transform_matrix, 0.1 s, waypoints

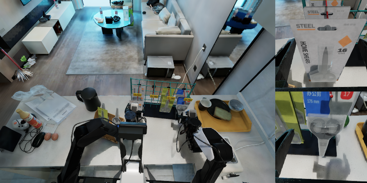R 414 -315 271, 96 -6 -28, -6 -100 1, 100. L 424 9 308, 97 -5 -23, -5 -100 0, 87. Camera -43 -19 1051, 62 2 -79, 6 -100 1
right matrix: 0.280 -0.057 0.958 0.414 -0.011 -0.998 -0.056 -0.315 0.960 0.006 -0.280 0.271; gripper: 0.100
left matrix: 0.229 -0.054 0.972 0.424 -0.017 -0.999 -0.051 0.009 0.973 -0.005 -0.229 0.308; gripper: 0.087

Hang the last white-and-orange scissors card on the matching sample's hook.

right matrix: 0.296 -0.050 0.954 0.411 -0.016 -0.999 -0.047 -0.314 0.955 -0.001 -0.297 0.272; gripper: 0.101
left matrix: 0.229 -0.054 0.972 0.434 -0.021 -0.998 -0.050 0.006 0.973 -0.009 -0.230 0.305; gripper: 0.047
